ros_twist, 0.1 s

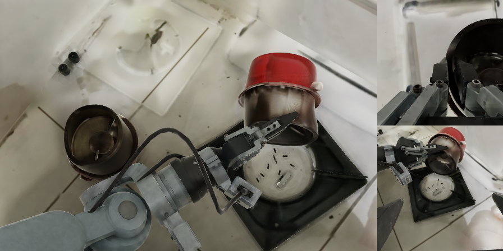R 246 -244 255, 65 41 -64, 54 -84 0, 101. L 412 -144 148, 69 -71 -10, 1 15 -99, 10. Camera 182 -157 861, 25 21 -94, 22 -96 -16

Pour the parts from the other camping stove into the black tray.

right_twist: {linear: {x: 0.000, y: 0.000, z: 0.000}, angular: {x: 0.00, y: 0.00, z: 0.00}}
right_gripper: {position: 0.101}
left_twist: {linear: {x: 0.058, y: 0.042, z: 0.057}, angular: {x: -0.39, y: 0.54, z: 0.17}}
left_gripper: {position: 0.000}
